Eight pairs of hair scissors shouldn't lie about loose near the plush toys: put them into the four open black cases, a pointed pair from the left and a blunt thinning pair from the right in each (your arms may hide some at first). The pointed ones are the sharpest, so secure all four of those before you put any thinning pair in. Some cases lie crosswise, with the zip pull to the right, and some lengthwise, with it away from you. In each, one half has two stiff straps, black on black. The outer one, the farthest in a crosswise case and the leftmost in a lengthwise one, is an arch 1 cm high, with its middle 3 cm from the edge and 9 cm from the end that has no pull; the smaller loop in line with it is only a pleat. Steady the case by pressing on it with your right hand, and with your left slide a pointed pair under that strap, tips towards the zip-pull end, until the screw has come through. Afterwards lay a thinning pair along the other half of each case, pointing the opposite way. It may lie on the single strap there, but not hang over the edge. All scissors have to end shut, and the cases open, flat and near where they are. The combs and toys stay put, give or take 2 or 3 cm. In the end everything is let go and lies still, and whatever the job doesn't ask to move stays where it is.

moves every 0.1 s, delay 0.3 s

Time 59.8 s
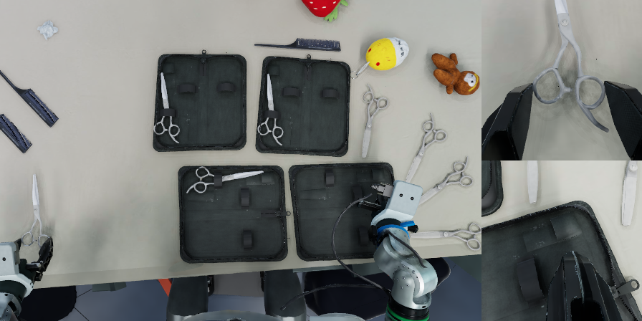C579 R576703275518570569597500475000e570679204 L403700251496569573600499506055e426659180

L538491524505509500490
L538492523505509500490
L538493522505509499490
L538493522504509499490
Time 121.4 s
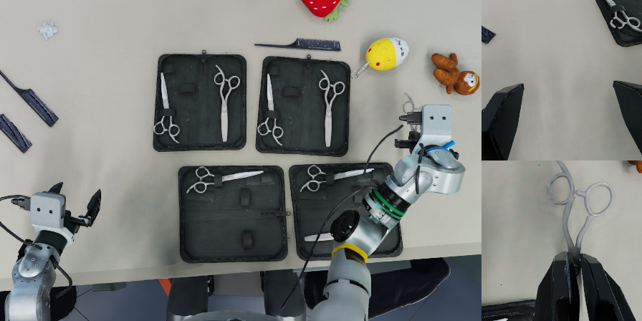C579 R592695304514579560599485497011e555674252 L427688275513555582599500484070e423670194

R501498501
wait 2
R504497495501495498490
R509494490502490494490
R511490485503484491490
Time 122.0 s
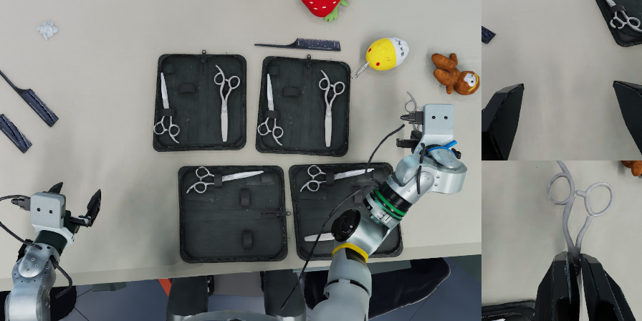C579 R592694304514579560599484497011e555674253 L427688275513555582599500484070e423670194

R510488485503481490490
R506487487503479489490
R503487488503478489490e523503470
R494489492502477490490
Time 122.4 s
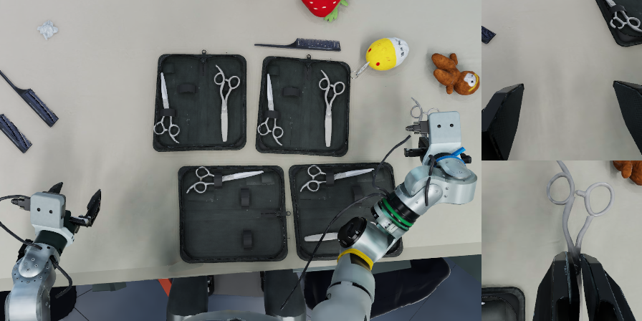C579 R596692300513577563597477508011e559676248 L427688275513555582599500484070e423670194

R487489496502476492490
R480491499501476493490
R480492498500477492490
R475493501499477492490
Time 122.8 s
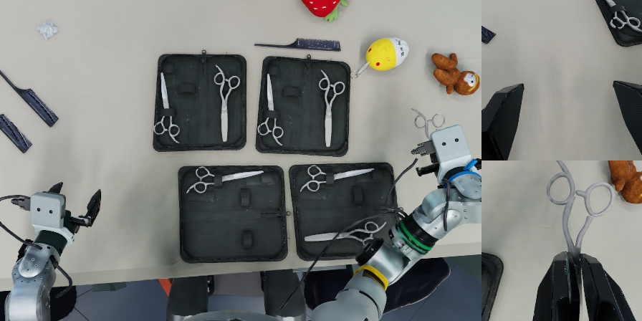C579 R598688295507574567588464531011e566677239 L427688275513555582599500484070e423670194

R473494501499478493490
R471494502498478493490
R469496502498478493490
R469496503497478492490
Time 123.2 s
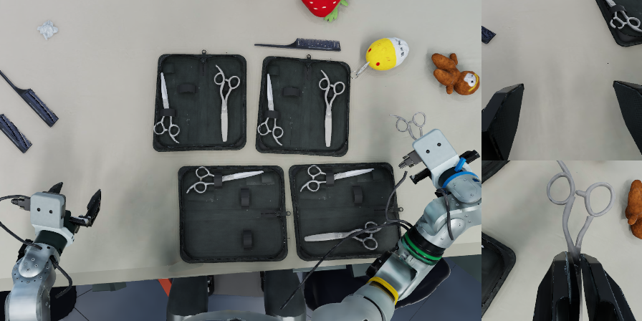C579 R591686295496574567572456553011e570676234 L427688275513555582599500484070e423670194

R469498503497478493490
R471498503497479493490
R470497504497479493490
R472496504497479492490e508484502
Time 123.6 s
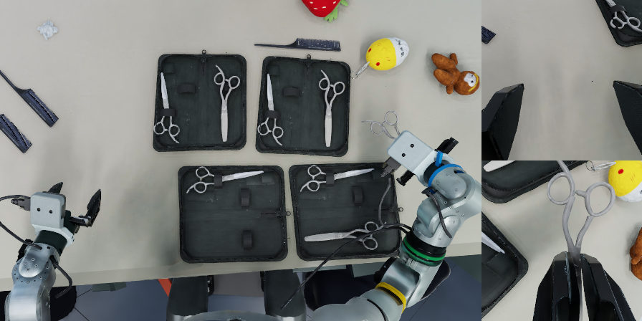C579 R580684296486577563550451571011e573674232 L427688275513555582599500484070e423670194

R472497504497479493490e508483504
R474499504497479494490
R474499504497479494490
R479499503496480493490
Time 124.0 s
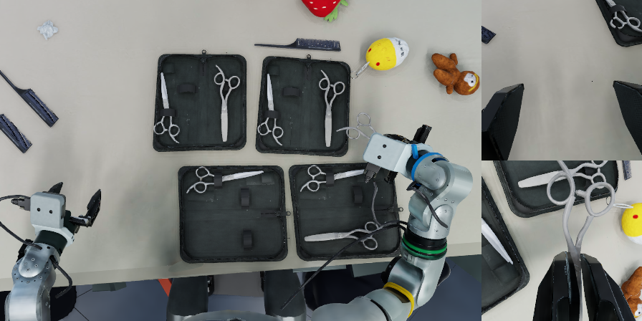C579 R571683297480581556527450582011e575670233 L427688275513555582599500484070e423670194

R481500501496480493490e503483508
R484501500496480493490e504482507
R484501499496480494490
R484501499497480495490
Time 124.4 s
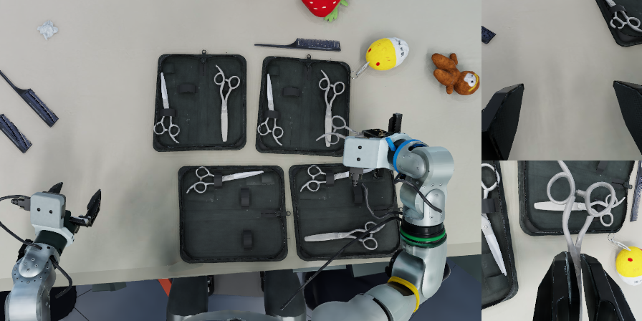C579 R561682299475585545494452587011e575665237 L427688275513555582599500484070e423670194

R487501498496480495490
R488501497496479495490
R489500496496479495490
R490502493496479496490
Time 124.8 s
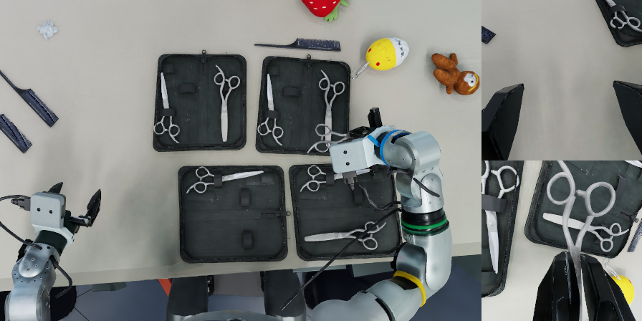C579 R556683299474590536470457585011e576660240 L427688275513555582599500484070e423670194

R490502493497479496490
R491501492497479497490
R491500492497479497490
R491501491496479497490
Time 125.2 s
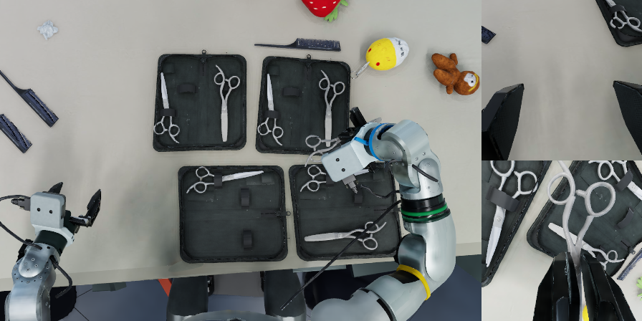C579 R551684297475594524442466574011e575654244 L427688275513555582599500484070e423670194

R490502490496479497490
R489502489496479498490
R489501489496479498490
R488501489497478499490
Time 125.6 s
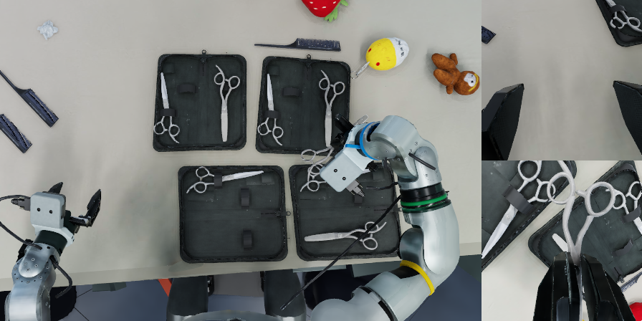C579 R548684294477596513421474556011e573650247 L427688275513555582599500484070e423670194

R488502489496478499490
R486502488496478499490
R485501489496478499490
R484502488496478499490
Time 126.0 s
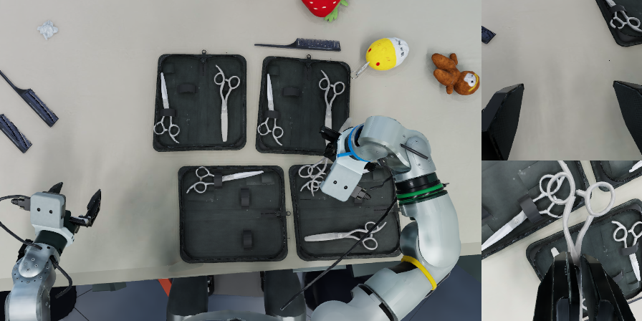C579 R545686289481598503407482533011e571646249 L427688275513555582599500484070e423670194

R483502488496478499490
R482501488496478498490
R481501487496478498490
R480501487496478498490
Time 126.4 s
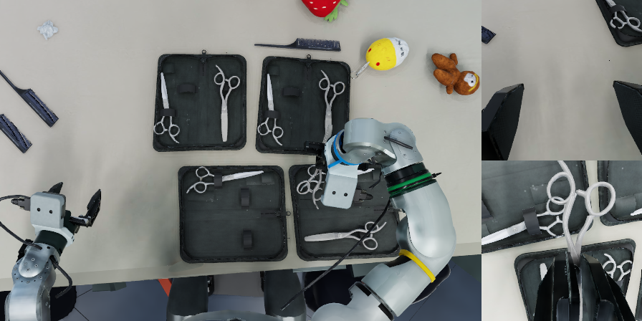C579 R542687285487599493401488507011e568643253 L427688275513555582599500484070e423670194

R480502487496478498490
R478501488496478498490
R478501487496478498490
R478501487496478498490
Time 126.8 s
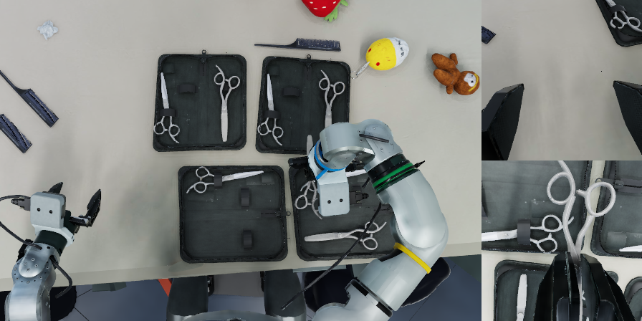C579 R537689279497599485402494481011e564641256 L427688275513555582599500484070e423670194

R477501487496478498490
R476501487496478497490
R476501487496479497490
R475502487496479496490e470491511
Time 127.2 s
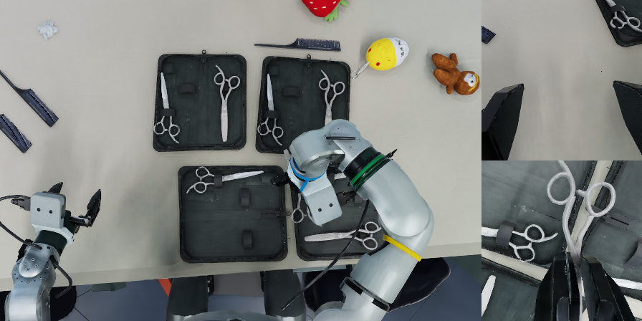C579 R532690275506598480409497458011e560640259 L427688275513555582599500484070e423670194

R475502487497479496490e468490510
R476503487498479495490
R476504487498479495490
R474503487498479495490
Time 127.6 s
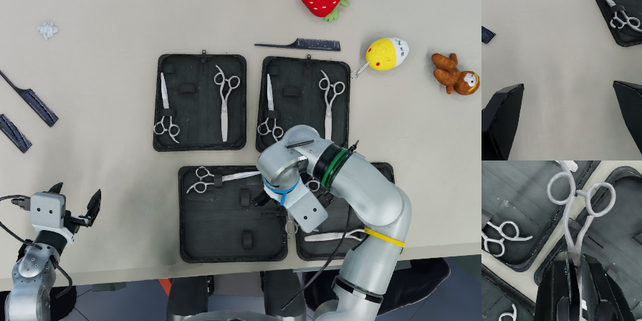C579 R524691268521595478426500432011e549638263 L427688275513555582599500484070e423670194

R473502487498479495490
R472502486498480495490e456494498
R472502486498480495490e453493494
R473503488499480495490
